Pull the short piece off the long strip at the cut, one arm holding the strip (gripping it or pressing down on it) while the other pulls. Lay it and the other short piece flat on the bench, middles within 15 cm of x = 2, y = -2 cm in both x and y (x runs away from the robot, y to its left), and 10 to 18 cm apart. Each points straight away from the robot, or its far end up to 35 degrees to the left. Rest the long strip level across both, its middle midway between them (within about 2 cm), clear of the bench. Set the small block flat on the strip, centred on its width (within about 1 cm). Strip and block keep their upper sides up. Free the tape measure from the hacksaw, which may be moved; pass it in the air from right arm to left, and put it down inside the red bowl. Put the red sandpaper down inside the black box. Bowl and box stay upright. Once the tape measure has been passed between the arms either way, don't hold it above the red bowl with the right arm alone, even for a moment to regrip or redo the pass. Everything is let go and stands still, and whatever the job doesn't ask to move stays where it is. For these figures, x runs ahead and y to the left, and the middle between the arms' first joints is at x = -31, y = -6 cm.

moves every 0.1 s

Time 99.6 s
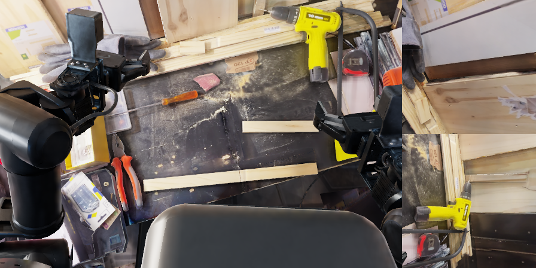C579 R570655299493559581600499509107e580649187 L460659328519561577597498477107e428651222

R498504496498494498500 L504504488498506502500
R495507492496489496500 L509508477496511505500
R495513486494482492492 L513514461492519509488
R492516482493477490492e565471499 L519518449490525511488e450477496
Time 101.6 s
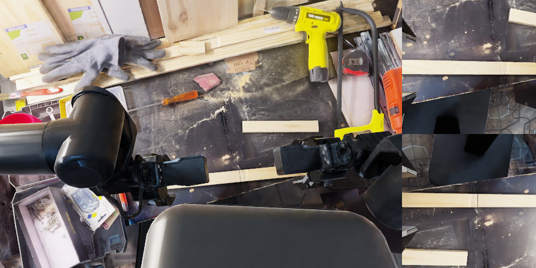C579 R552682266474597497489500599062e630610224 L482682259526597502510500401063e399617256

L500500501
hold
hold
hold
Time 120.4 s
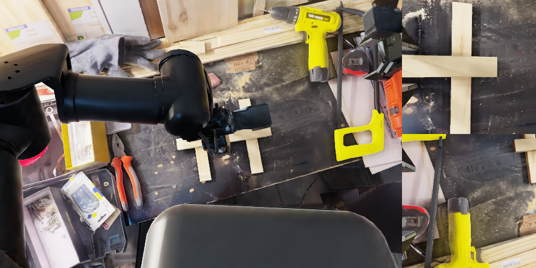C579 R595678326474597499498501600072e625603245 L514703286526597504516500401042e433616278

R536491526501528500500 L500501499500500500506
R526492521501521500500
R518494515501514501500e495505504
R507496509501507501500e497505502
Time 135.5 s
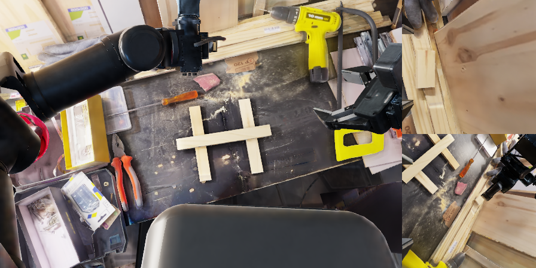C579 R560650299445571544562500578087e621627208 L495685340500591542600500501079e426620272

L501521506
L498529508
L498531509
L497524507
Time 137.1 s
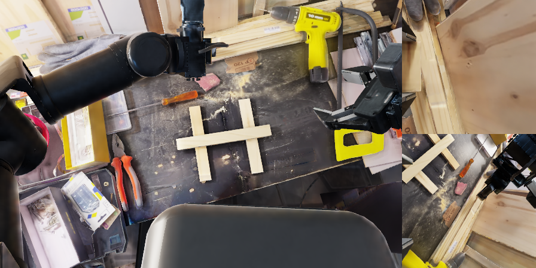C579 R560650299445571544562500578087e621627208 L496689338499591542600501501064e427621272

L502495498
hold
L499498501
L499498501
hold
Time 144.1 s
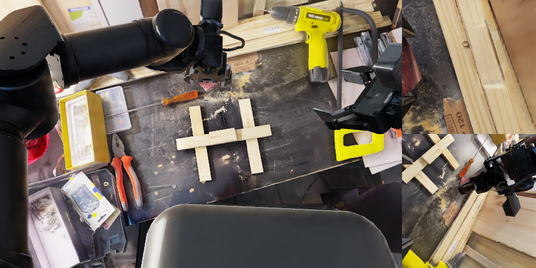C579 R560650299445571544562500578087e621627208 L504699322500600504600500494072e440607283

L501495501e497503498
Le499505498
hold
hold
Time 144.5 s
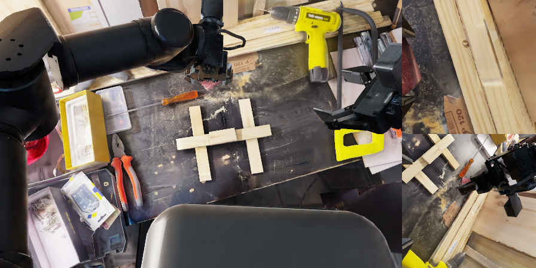C579 R560650299445571544562500578087e621627208 L505697322501600505600499494072e438608283

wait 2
L492494493500502500500
L486488485501505500500
L476477474501510500500
L469469464501513499500
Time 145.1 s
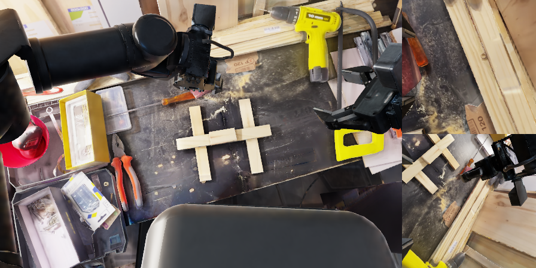C579 R560650299445571544562500578087e621627208 L497691314501600505599500484072e426605280

L463465459502514499500
L461465456502515499500
L460471454502516498500
L457476453502516499500e451489463
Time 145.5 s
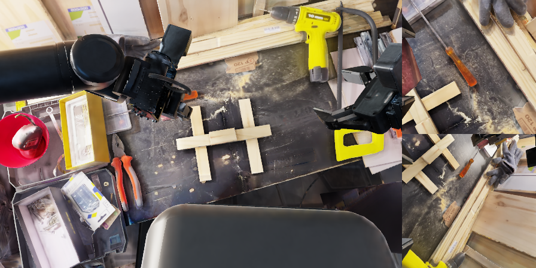C579 R560650299445571544562500578087e621627208 L481680298503600507594499465072e406598272

L456485450501516499500e454492457
L456492448501515498500
L455497447500515499500
L455498447500515499500
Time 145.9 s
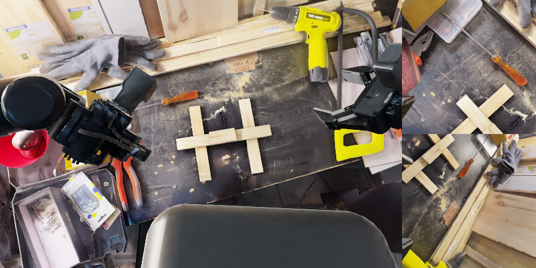C579 R560650299445571544562500578087e621627208 L462676279506599508583499444072e388594254

L455499446500514499500
L455499446500514499500
L456499446501514499500
L455498446501514500500
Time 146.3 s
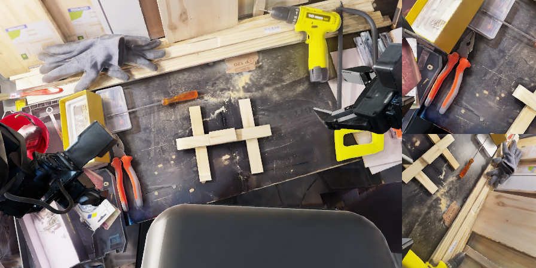C579 R560650299445571544562500578087e621627208 L442676259510599508569499427072e376584228

L455498443500514500500
L456498443500514500500
L456504439499516499500e525420434
L452509431498519499500e530412460
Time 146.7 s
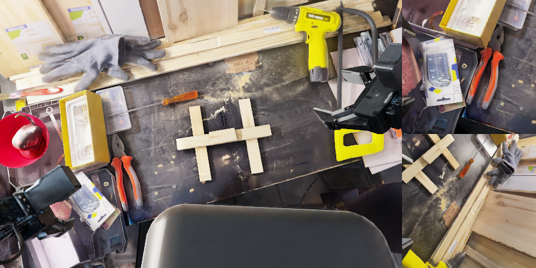C579 R560650299445571544562500578087e621627208 L424677244513598513554504416072e377568198

L461528436495516501500e513450494
L473545446492510502500e496495520
L492543469493501500500
L504534494
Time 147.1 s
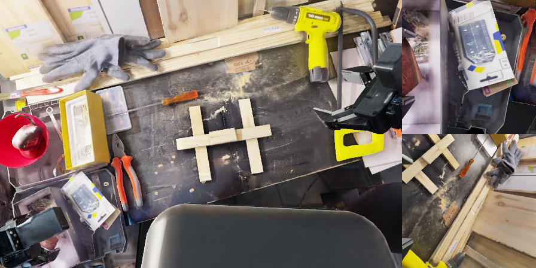C579 R560650299445571544562500578087e621627208 L415692229512599506544500410072e378563201

L503523499
L502516500
L501508501500500499514
L501503501500500499511
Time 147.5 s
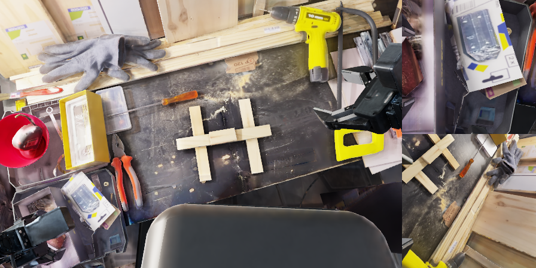C579 R560650299445571544562500578087e621627208 L415698229512599506544500410074e376568205

L501501501500500500508
hold
hold
hold
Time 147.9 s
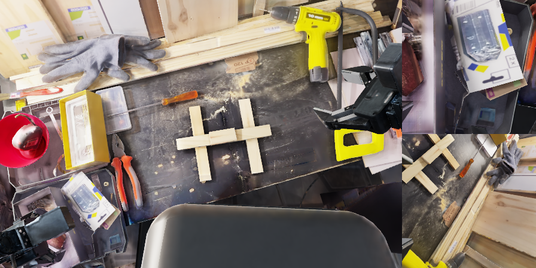C579 R560650299445571544562500578087e621627208 L415698229512599506544500410082e376567204

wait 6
L499486499
L499473499
L496455499
L496443499
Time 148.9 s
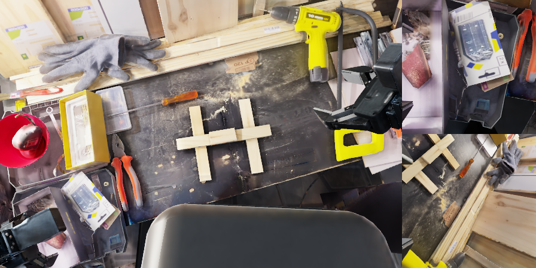C579 R560650299445571544562500578087e621627208 L416684228513599505544499410082e380557197

L496452500
L496467500e523461490
L497484500e512478500
L498495499
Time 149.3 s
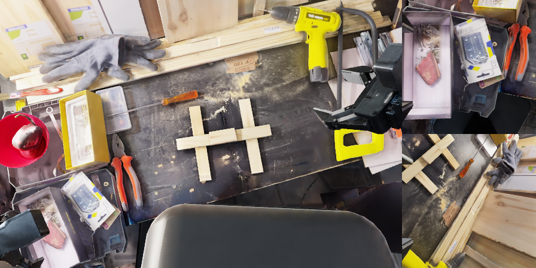C579 R560650299445571544562500578087e621627208 L415673229512599506545500410082e387543192

hold
hold
hold
hold
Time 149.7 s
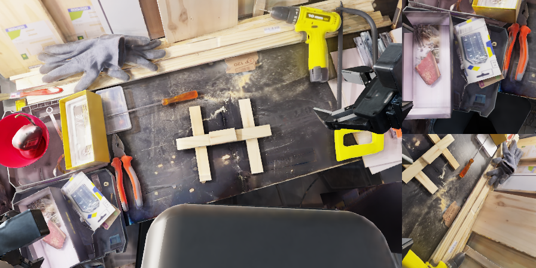C579 R560650299445571544562500578087e621627208 L415673229512599506544500410082e387543192

hold
hold
hold
hold
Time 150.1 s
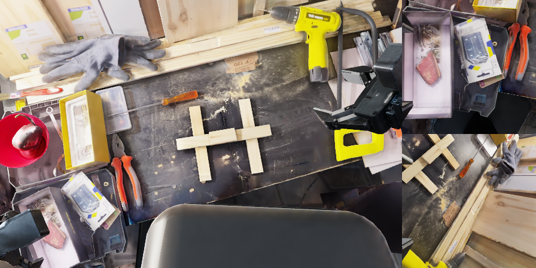C579 R560650299445571544562500578087e621627208 L415673229512599506544500410082e388543192

hold
hold
hold
hold
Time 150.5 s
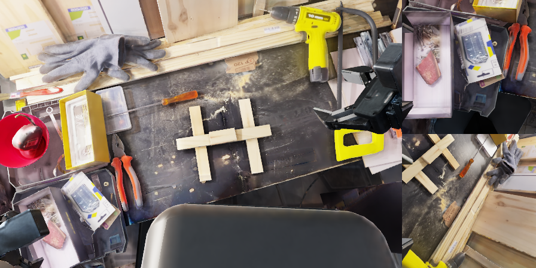C579 R560650299445571544562500578087e621627208 L415673229512599506544500410082e388543192

done
